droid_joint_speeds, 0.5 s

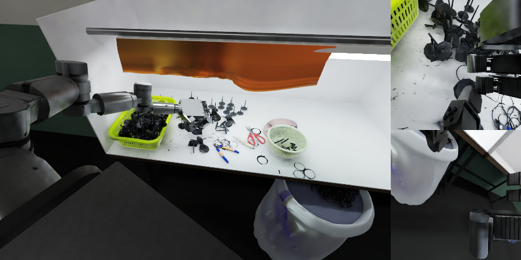R joints -107 90 -133 87 71 97 134, 426 -445 15, 72 19 -67, -20 98 7, 124, tips -61 -28 152, -103 -169 146, -78 -189 142, -6 -90 64. L joints -152 -46 -10 44 1 37 126, 594 444 61, -7 12 -99, 97 -23 -10, 0, tips -57 99 108, -54 106 106, -24 107 100, -11 105 32. Torso joints 0. Base. Head 37 43. Camera 44 36 680, 58 44 -68, 60 -80 -1

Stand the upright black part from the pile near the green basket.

[0.00, 0.00, 0.00, 0.00, 0.00, 0.00, 0.00, 0.00, 0.000, 0.000, 0.000, 0.000, 0.000, 0.000, 0.000, 0.000, 0.000, 0.000, 0.000, 0.000, -0.06, 0.14, -0.05, 0.28, 0.20, -0.14, -0.24, 1.00, 0.000, 0.000, 0.000, 0.000, 0.000, 0.000, 0.000, 0.000, 0.000, 0.000, 0.000, 0.000, 0.000, 0.000, 0.000, 0.000, 0.00, 0.00]
